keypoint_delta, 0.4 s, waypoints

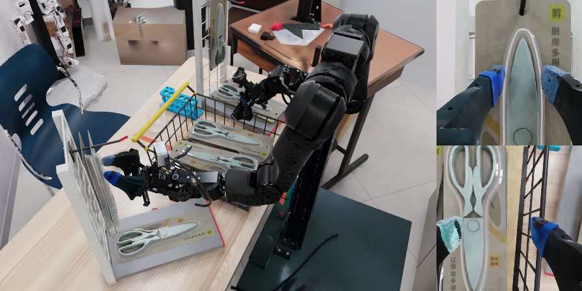R 57 792 912, -58 78 24, 38 -1 93, 62. L -236 621 532, -74 -63 -25, -32 0 95, 34. Camera 965, 0 72 69, 100 0 0

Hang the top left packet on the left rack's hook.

R491531460501500490500501500 L500500500507499481494499520
